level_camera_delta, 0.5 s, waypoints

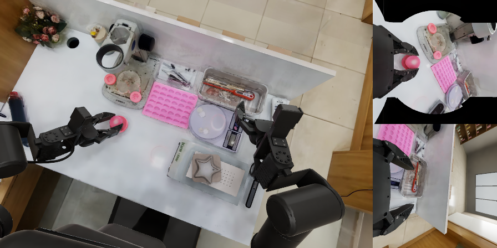R 235 596 166, 13 60 79, 99 1 -16, 108. L -268 727 133, 48 76 43, 65 1 -76, 46. Camera 780, 0 99 17, 100 0 0

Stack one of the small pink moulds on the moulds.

L500506498500500500517
